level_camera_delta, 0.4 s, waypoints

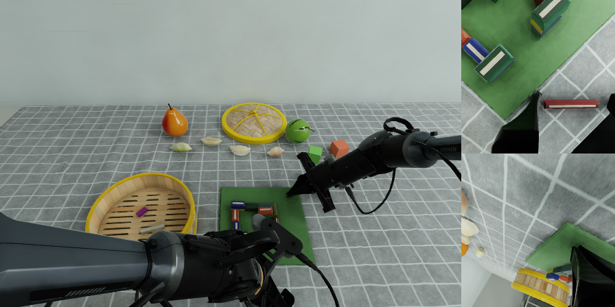R 152 488 380, -60 79 9, 31 34 -89, 0. L 51 491 172, 22 95 21, 70 -1 -71, 86. Camera 507, 0 68 73, 100 0 0

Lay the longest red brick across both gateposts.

R500502498499499499500 L497501500500499501501
